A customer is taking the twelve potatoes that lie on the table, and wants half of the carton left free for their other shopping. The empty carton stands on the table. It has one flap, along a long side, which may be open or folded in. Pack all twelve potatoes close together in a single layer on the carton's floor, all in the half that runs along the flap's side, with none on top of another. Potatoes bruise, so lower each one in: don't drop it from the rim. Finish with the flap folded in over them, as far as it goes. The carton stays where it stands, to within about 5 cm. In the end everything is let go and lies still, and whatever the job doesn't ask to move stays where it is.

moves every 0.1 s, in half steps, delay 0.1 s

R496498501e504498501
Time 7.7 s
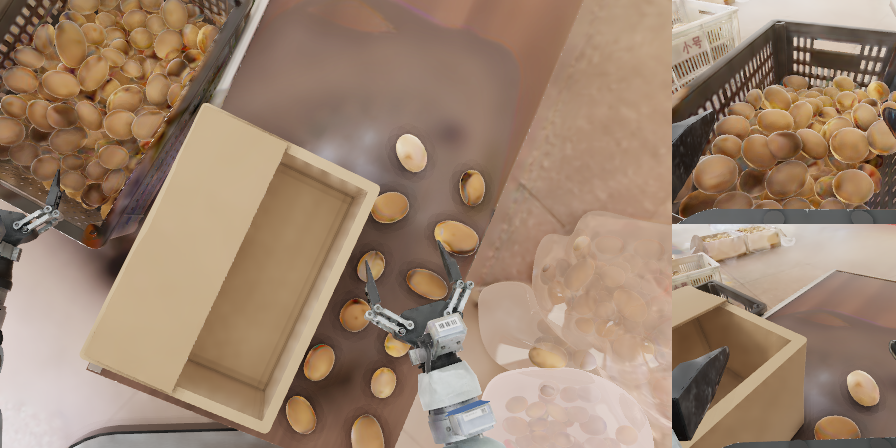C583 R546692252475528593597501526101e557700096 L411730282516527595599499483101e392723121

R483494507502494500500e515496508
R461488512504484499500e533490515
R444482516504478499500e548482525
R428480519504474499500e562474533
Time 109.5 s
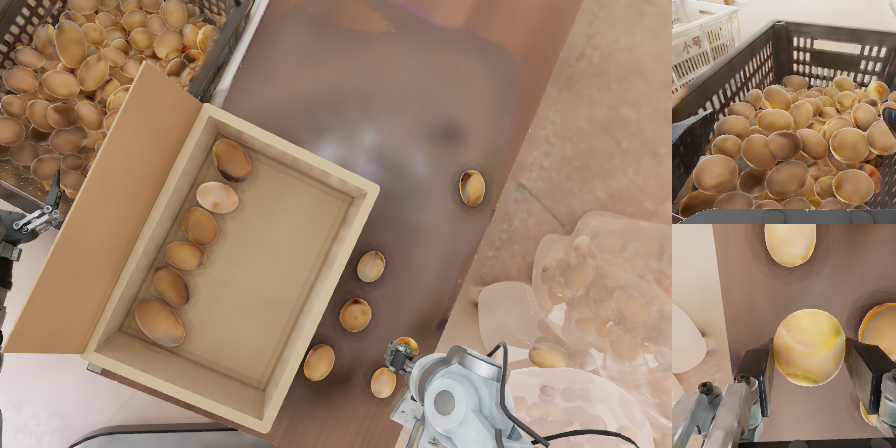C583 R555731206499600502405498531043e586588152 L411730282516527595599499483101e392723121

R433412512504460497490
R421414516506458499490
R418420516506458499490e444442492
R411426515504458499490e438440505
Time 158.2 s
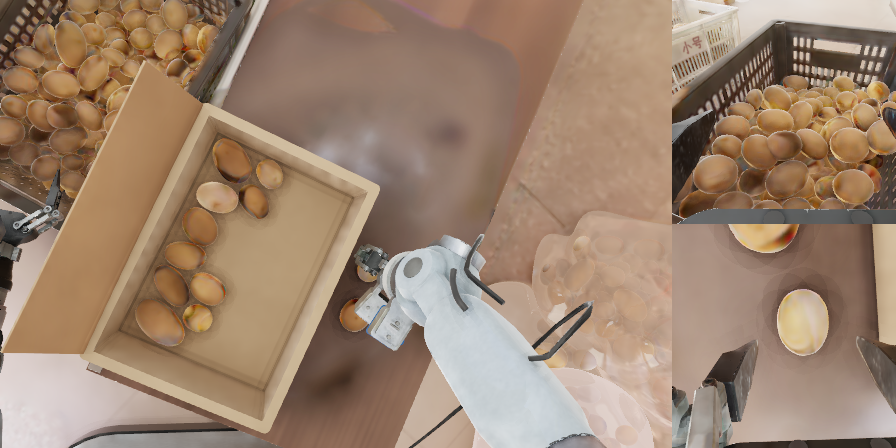C583 R546742240495600503417494556067e565587194 L411730282516527595599499483101e392723121

hold
hold
hold
R500518498498496498500
R498536500498494498500
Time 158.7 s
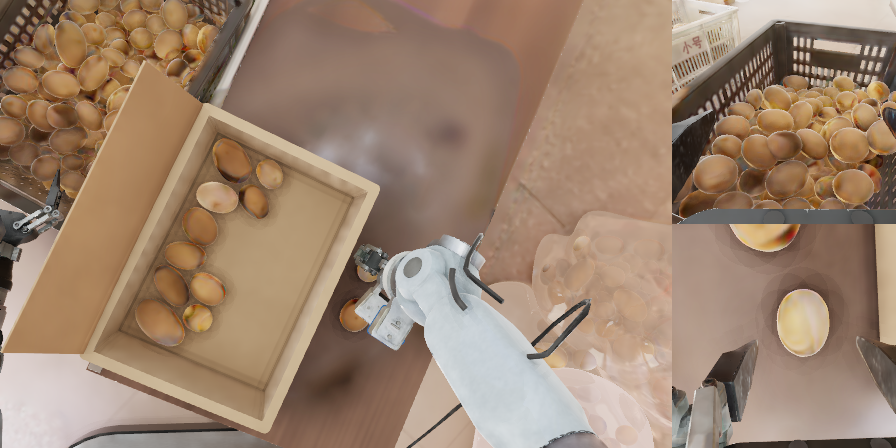C583 R546743240495600502417494555067e565589196 L411730282516527595599499483101e392723121

R498546500
R500548500
R500538500500498500492
R500526498500500500492
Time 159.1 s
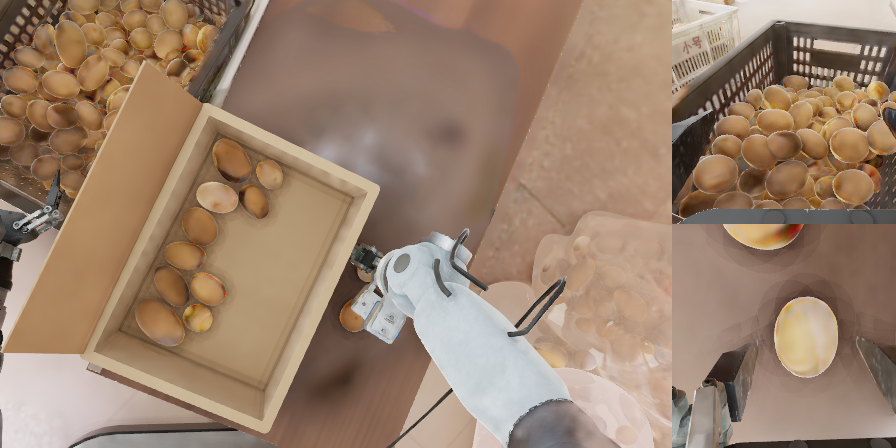C583 R546752240495600501415495553065e564594201 L411730282516527595599499483101e392723121

R500512500502500500464
R500504500500500500468
R500500500500500500477
R500500498500500498489
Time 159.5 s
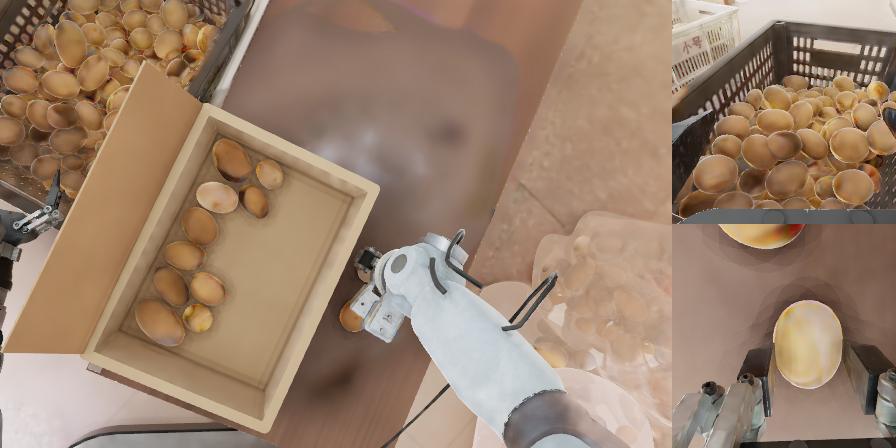C583 R546753240495600502415495553041e564596202 L411730282516527595599499483101e392723121

R500500500500500498489
R500500500500500500489
R500486498
R502472500
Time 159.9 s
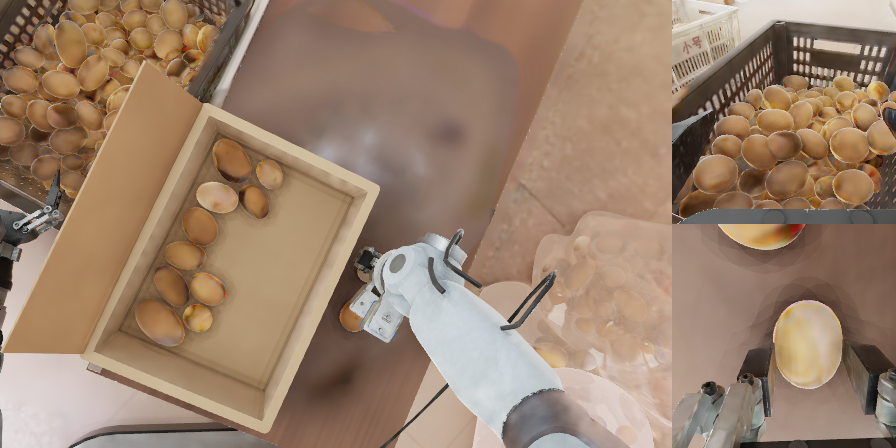C583 R546753240495600502415495553041e564594201 L411730282516527595599499483101e392723121

R502448500
R502430498
R500452502
R500482502
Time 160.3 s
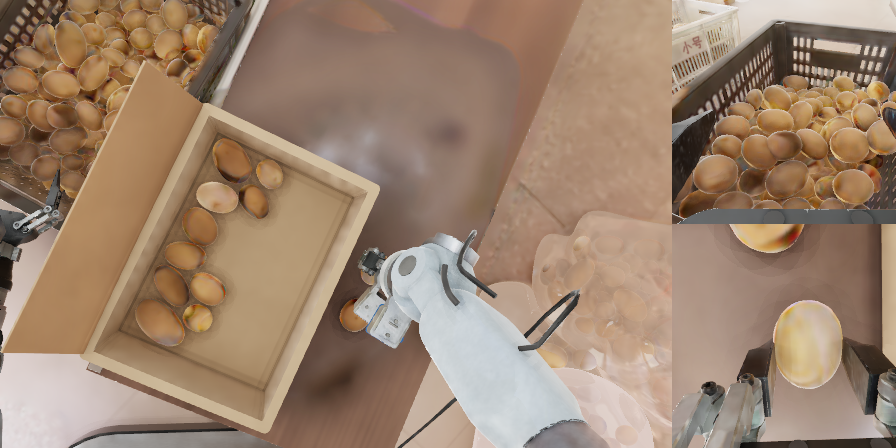C583 R546742241495600502415494553041e564589196 L411730282516527595599499483101e392723121

R501500496
R499500496
hold
hold
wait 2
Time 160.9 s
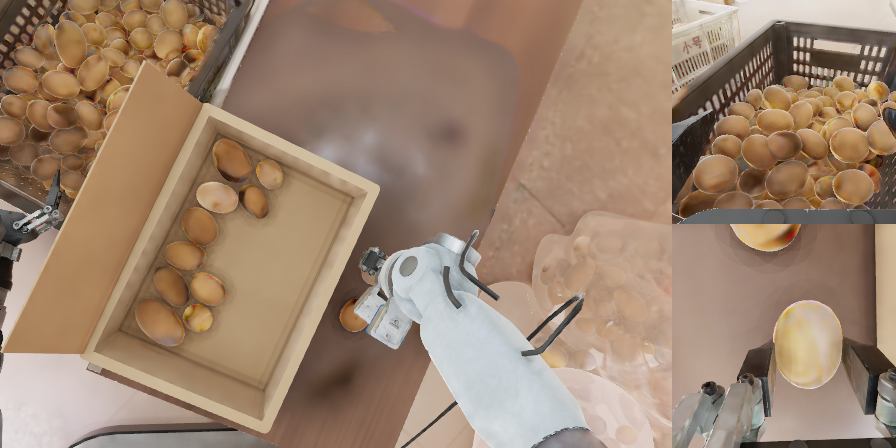C583 R546742240495600502415495553041e564586194 L411730282516527595599499483101e392723121

hold
R502478498500494500490
R500456498502486500490
R498430498504476499490
R493416493504470499490
R486402490506466499490
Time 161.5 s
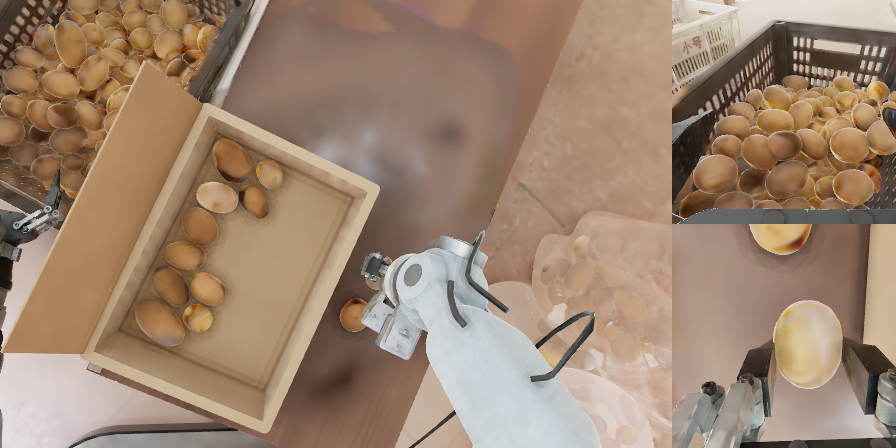C583 R546730238495600502408495539041e563580186 L411730282516527595599499483101e392723121

R480396487506462501490
R466396487506460501490
R456400490508462499490
R437416495506460499490
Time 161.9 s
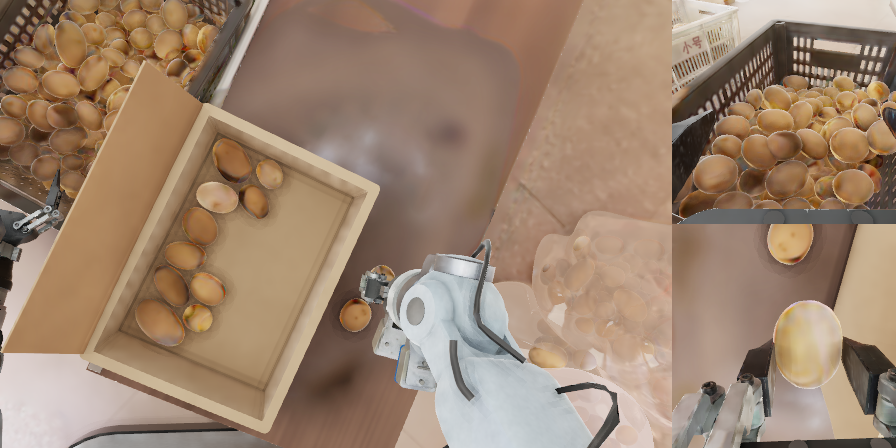C583 R540710235495600504401494513041e561571172 L411730282516527595599499483101e392723121

R425428501506460499490
R420458506504464499490e453472499
R421482510502468498490e443476523
R432498506499472496490
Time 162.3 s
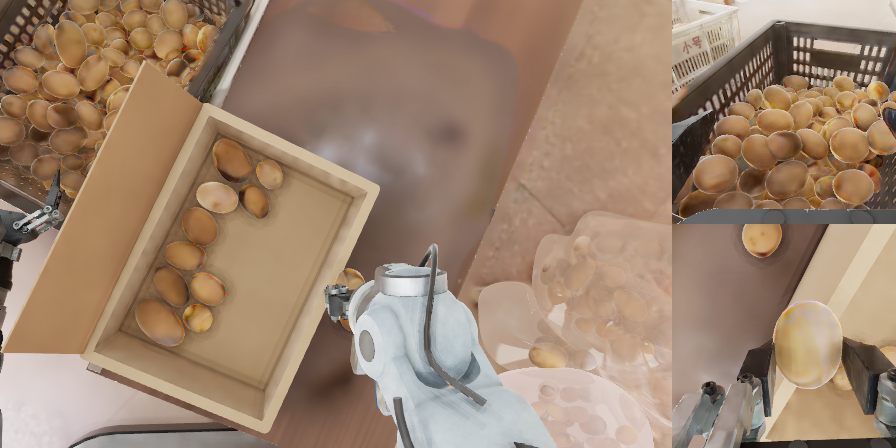C583 R526701235495600505401496488041e556566169 L411730282516527595599499483101e392723121

R432512508500472498490
R430524508500472500490
R430530508500474500490e445498555
R435536510498472498490e438500558
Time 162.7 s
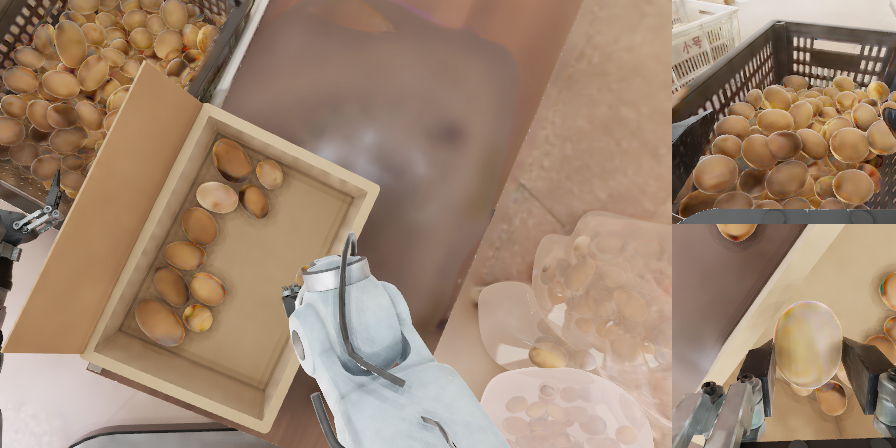C583 R512704237495600504405496470041e548566178 L411730282516527595599499483101e392723121

R443544511497472496490
R441550509498474498490
R442552507498474500490
R442554507498472500490
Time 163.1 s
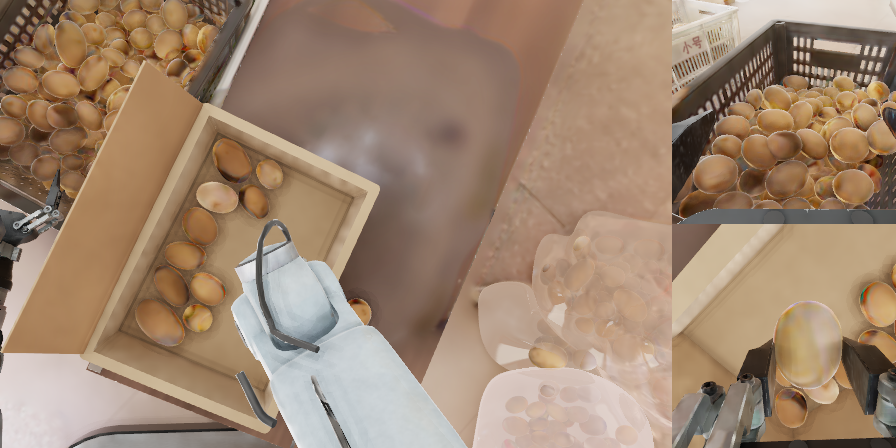C583 R502714238497600502412498452041e540569189 L411730282516527595599499483101e392723121

R442554507496474501490
R460534506498484500490
R465538507498484500490
R461550510498478500490
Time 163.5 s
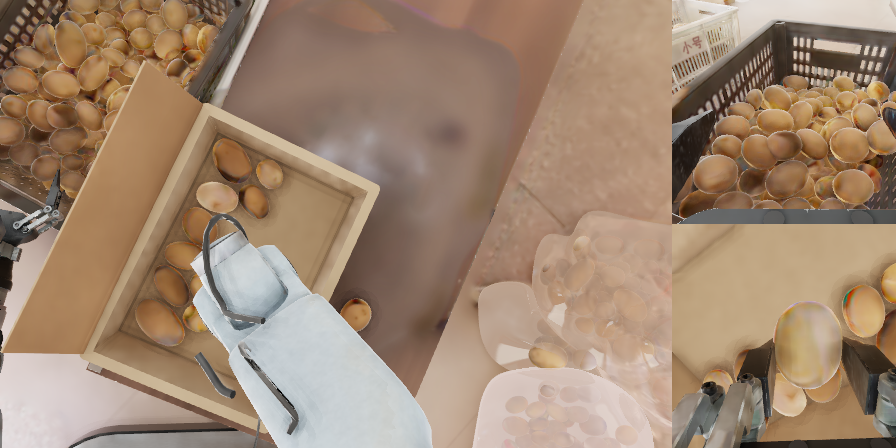C583 R494722239498600500420498440041e534575200 L411730282516527595599499483101e392723121

R451562507496474501490
R466540505498484500490
R473542508498484502490e498542539
R475558512498480502490e501556548
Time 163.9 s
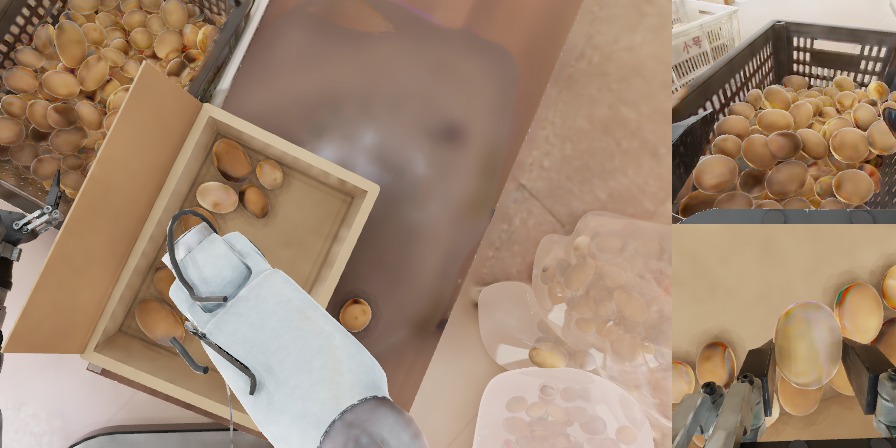C583 R488731241498600498430497429041e530583209 L411730282516527595599499483101e392723121

R473566506496482503490
R477550506498486500490
R483540509500494500490
R487536508e506538523
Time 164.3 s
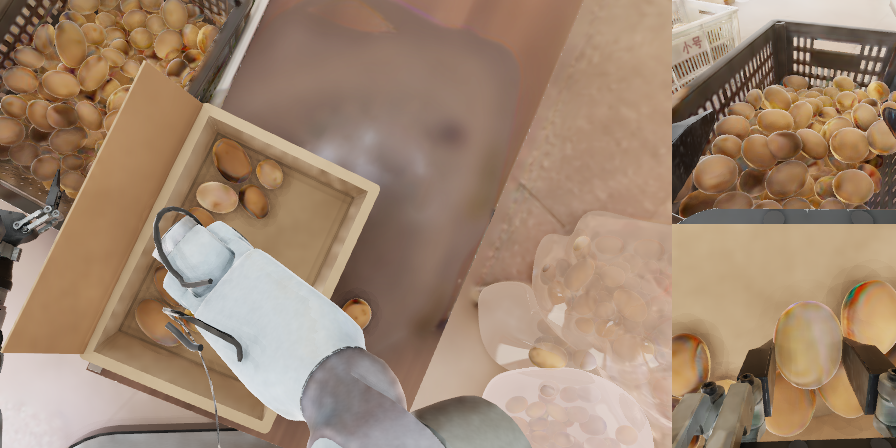C583 R484742242499600496437496423041e529592216 L411730282516527595599499483101e392723121

R493532505e513536520
R492526503
R493520505
R493512505
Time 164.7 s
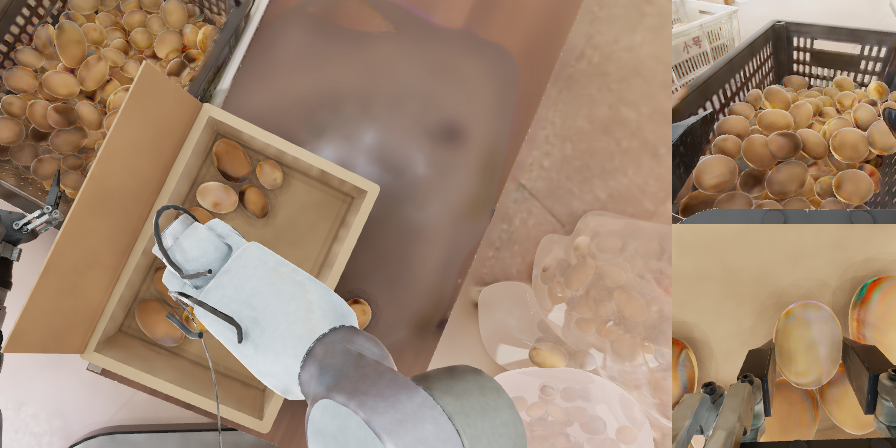C583 R484748242498600496436496423041e529597219 L411730282516527595599499483101e392723121

R495512505
R495514505e511520508
R495516505e514524510
R492514503
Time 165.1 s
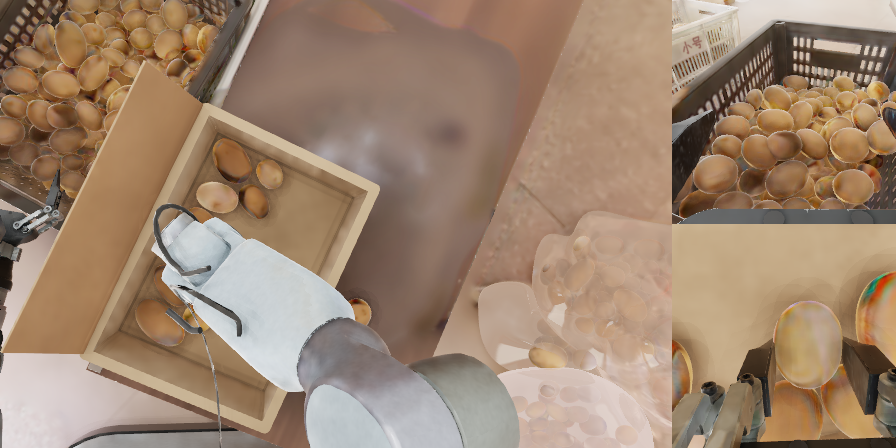C583 R483750243499600496436496423041e530600221 L411730282516527595599499483101e392723121

R494508503
R497504505500498502514
R497502505500498502509
R496502503500500502506
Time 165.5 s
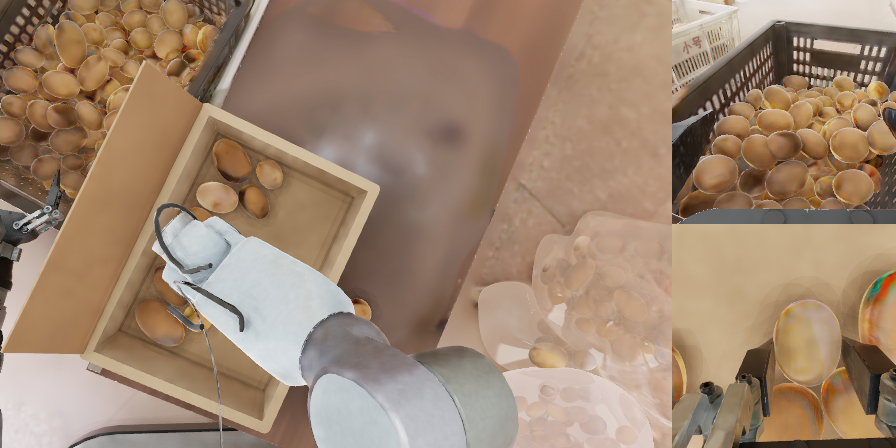C583 R483751243498600496437496422049e530601222 L411730282516527595599499483101e392723121

hold
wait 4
R500486500
R500472500
R502444500500504500500
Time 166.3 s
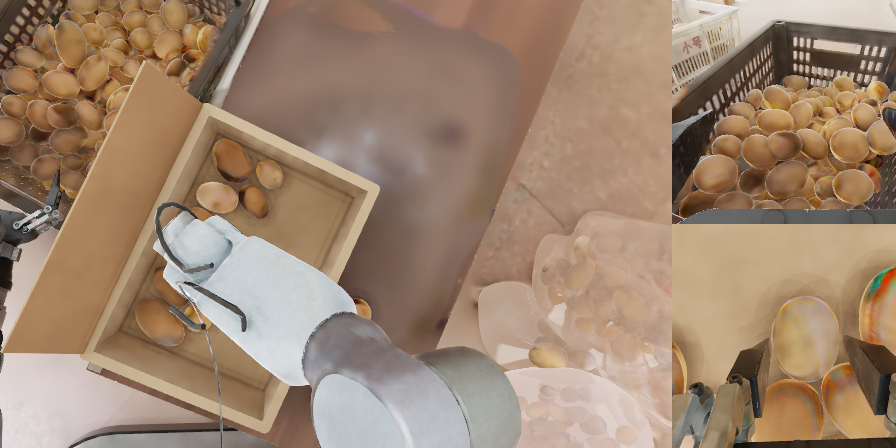C583 R482749243497600497437496422049e532599220 L411730282516527595599499483101e392723121

R502426498500508500500
R517406493502518500500
R532394485504528499500
R553396478504532499500
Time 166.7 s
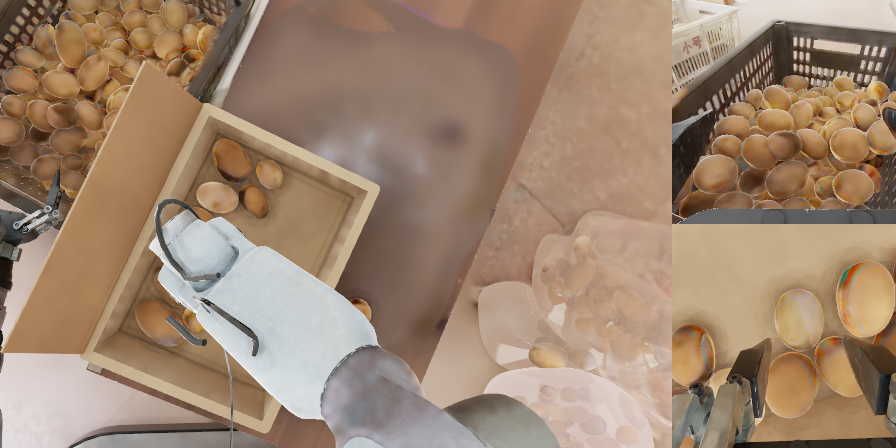C583 R485732242496600498427496432049e536587210 L411730282516527595599499483101e392723121

R567404472504530499500e534412402
R578412466504532499500e533418394
R580416464504532499500
R587424461502534500500
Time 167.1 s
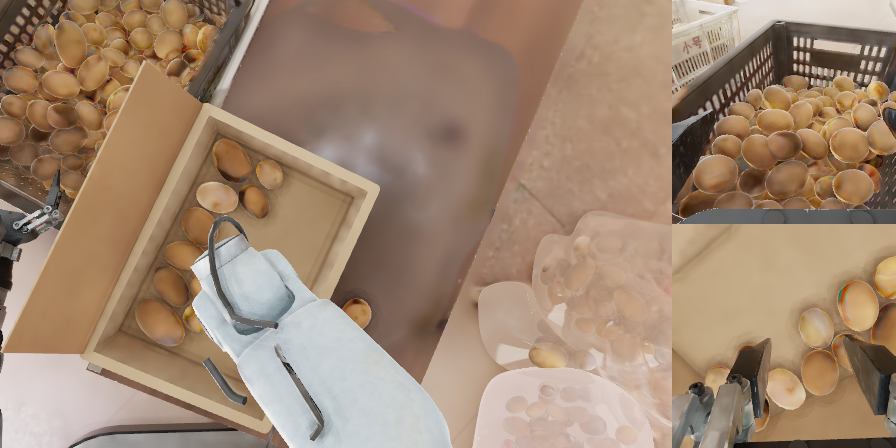C583 R498714236496600501414497450049e544573191 L411730282516527595599499483101e392723121

R591430458502534502500
R583452461502530502510e515458397
R571472463500526502510e498466417
R572480465500524500507
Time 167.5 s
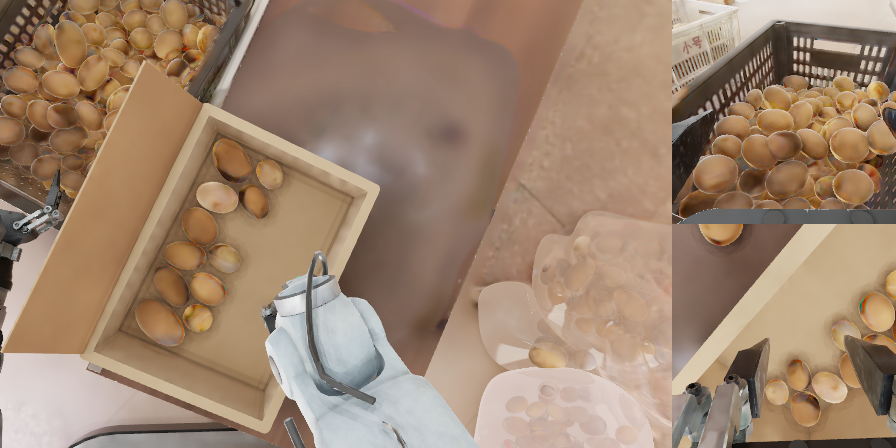C583 R514704230495600503405496468056e550565172 L411730282516527595599499483101e392723121

R545486477500516502500
R545500475498516502509e493488469
R556510471496520503509e490488471
R574514467498524500507
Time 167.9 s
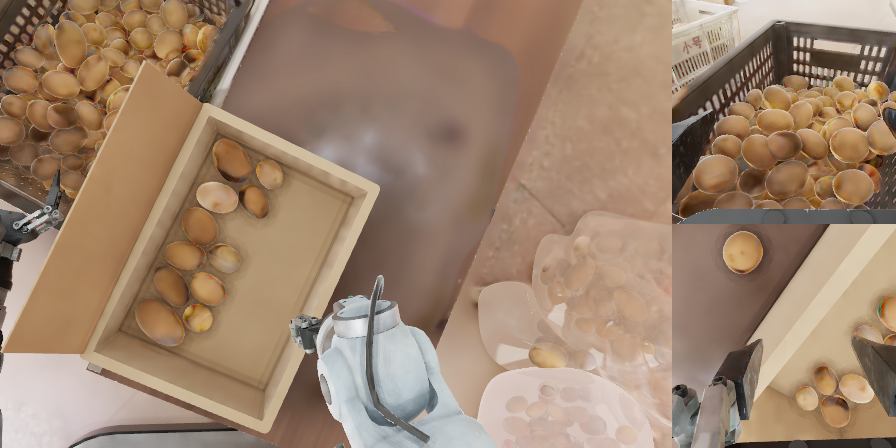C583 R524703225494600504402495481065e551562164 L411730282516527595599499483101e392723121

R545510477498516500500
R537526478498518500509e486494504
R541542478498522500509e481496521
R552554468494526499506
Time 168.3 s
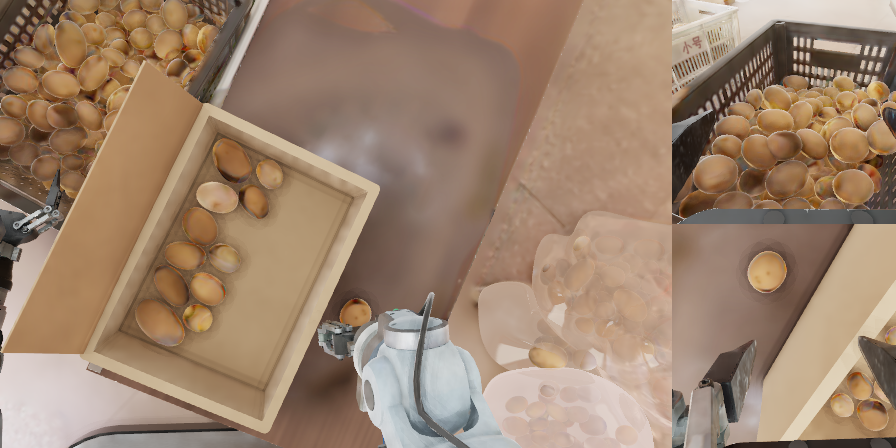C583 R534708222494600505400494494073e551562163 L411730282516527595599499483101e392723121

R531536477494516501500
R518544485496516501500
R513560492498520498500e489516562
R516576485493524497500e492524580
